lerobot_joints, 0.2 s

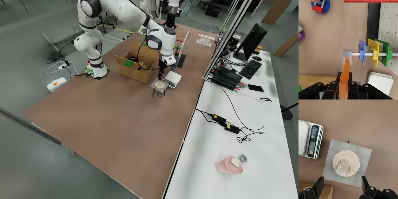R joints 2 19 3 -102 2 120 -6, 636 -464 215, -1 2 -100, 18 -98 -2, 75. L joints -40 31 -14 -70 6 104 -148, 485 -9 327, 2 -8 -100, 99 11 1, 15. Camera 847 -1159 868, -23 55 -81, 88 47 7
{"right_j1.pos": 1.8, "right_j2.pos": 19.2, "right_j3.pos": 2.9, "right_j4.pos": -101.6, "right_j5.pos": 1.6, "right_j6.pos": 120.3, "right_j7.pos": -5.5, "right_grip.pos": 86, "left_j1.pos": -39.5, "left_j2.pos": 30.8, "left_j3.pos": -13.5, "left_j4.pos": -70.4, "left_j5.pos": 5.6, "left_j6.pos": 103.5, "left_j7.pos": -147.9, "left_grip.pos": 17}

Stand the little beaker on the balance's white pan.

{"right_j1.pos": 2.3, "right_j2.pos": 19.4, "right_j3.pos": 2.9, "right_j4.pos": -101.5, "right_j5.pos": 0.1, "right_j6.pos": 121.0, "right_j7.pos": -5.3, "right_grip.pos": 85, "left_j1.pos": -39.6, "left_j2.pos": 30.9, "left_j3.pos": -13.5, "left_j4.pos": -70.3, "left_j5.pos": 5.5, "left_j6.pos": 103.5, "left_j7.pos": -147.9, "left_grip.pos": 0}
